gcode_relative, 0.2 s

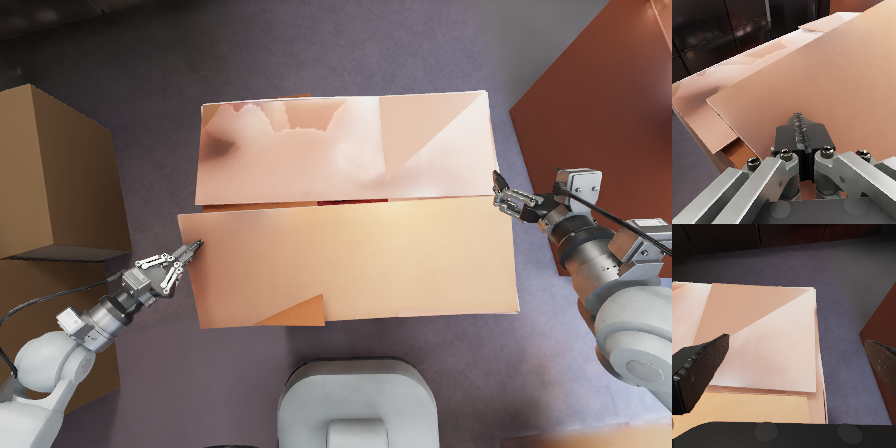R 609 -277 957, 76 4 -65, 6 -100 0, 99. L 500 324 838, 69 -61 -38, -67 -75 -1, 0. Camera 444 8 1506, 14 5 -99, 0 -100 -5

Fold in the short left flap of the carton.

T1 G91 G1 X-0.2 Y0.0 Z-1.1 A0.0 B0.0 C0.0 S99.5
T2 G91 G1 X10.5 Y1.4 Z-23.7 A1.3 B1.7 C-0.2 S0.0
